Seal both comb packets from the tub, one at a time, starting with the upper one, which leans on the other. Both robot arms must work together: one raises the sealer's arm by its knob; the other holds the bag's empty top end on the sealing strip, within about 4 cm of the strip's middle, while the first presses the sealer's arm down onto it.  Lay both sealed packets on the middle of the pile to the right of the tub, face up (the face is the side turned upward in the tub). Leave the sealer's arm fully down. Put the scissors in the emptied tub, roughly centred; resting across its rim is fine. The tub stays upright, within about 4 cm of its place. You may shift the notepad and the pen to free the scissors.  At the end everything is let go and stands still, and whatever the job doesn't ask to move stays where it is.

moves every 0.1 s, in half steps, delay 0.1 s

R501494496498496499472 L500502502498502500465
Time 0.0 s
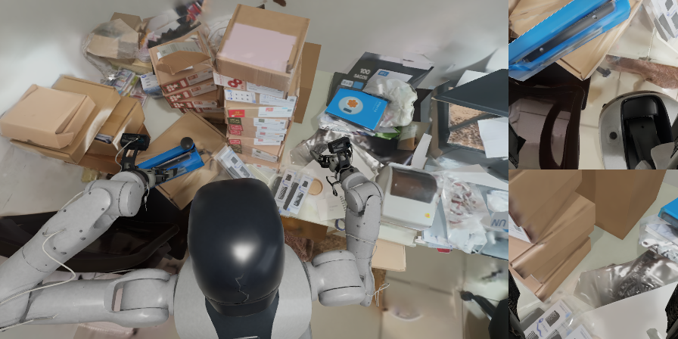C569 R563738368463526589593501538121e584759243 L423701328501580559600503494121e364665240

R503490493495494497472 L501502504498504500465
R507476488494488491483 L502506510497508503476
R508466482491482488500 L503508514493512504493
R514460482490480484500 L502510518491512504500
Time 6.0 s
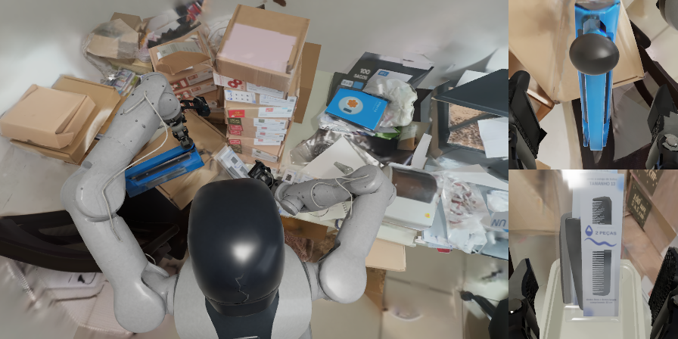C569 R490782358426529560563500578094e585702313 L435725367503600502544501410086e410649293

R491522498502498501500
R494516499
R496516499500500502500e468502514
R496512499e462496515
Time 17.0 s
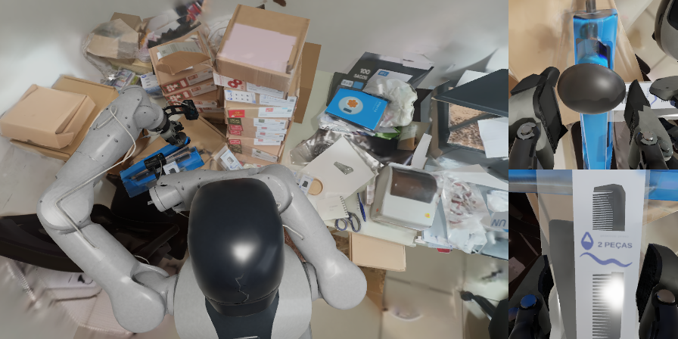C569 R423755335476587543587499550070e511671304 L431727365524597511543500410048e391656286

R509496486 L478454493509498484490
R524492472503502503490 L482468494506498488490
R539488454505502505490e526460498 L484470491507500488490e467518475
R557486464505504503490e536448498 L487478495504500493490e473518482
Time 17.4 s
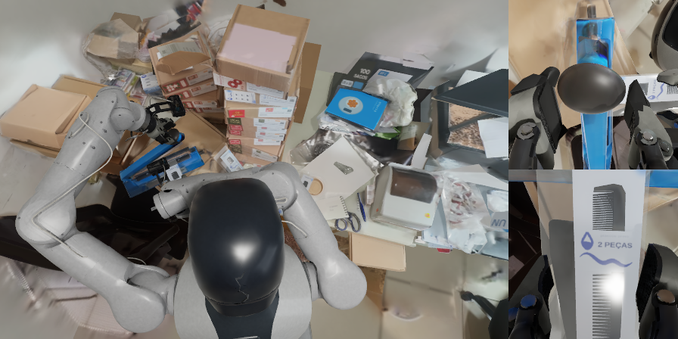C569 R426755330475586545587500549070e515669306 L427718364535592517544500410048e383656279

R571482496506506501490 L496494499
R563486508504508499490
R560492513500510500490e536462496
R566494518500512500490e535456490
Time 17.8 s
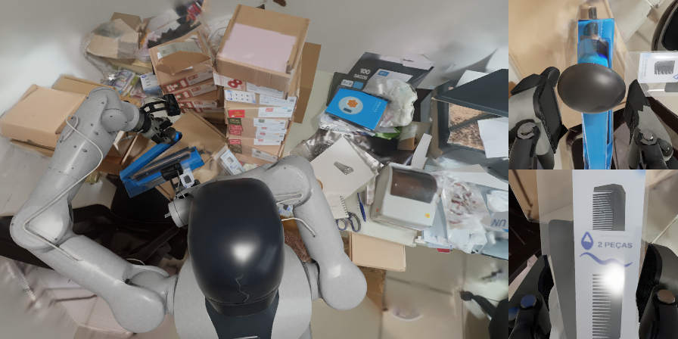C569 R439753327476585548590500545070e522662307 L426716363537591519544501410048e381658277

R575492530502514500490
R552492521502510500490
R555502514500516500490e514464480 Le492512500
R566508511500522498490e507456470 Le492512500
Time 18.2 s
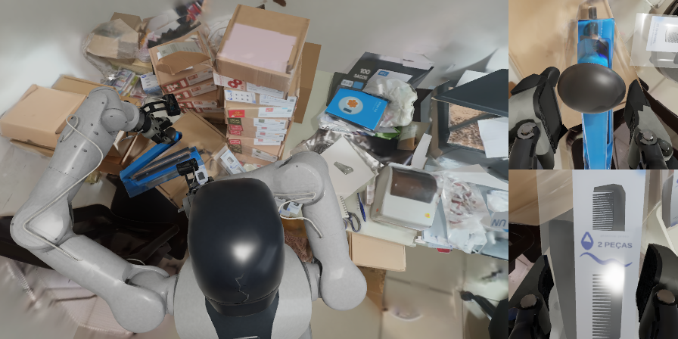C569 R451753330480585549593501536070e529656306 L426716363537591518544501410048e381658277

R574506520503522495490
R568516509501520496490
R568524503499522496490e499476480
R567528499499522496490e492476475
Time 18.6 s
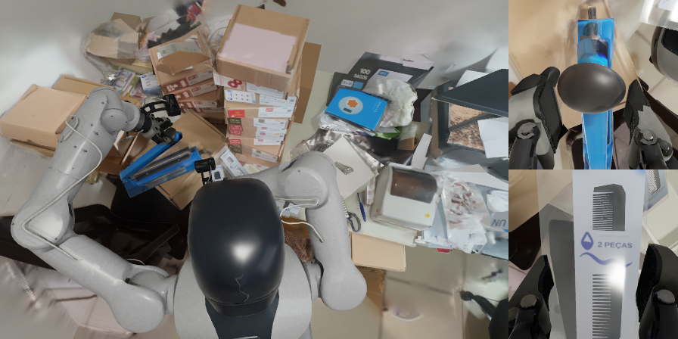C569 R465756331490586551598499521070e531651303 L426716363537591518544500410048e380659278

R568526501504520493490
R567532497503518493490
R566534493501518494490
R567536495500520492490
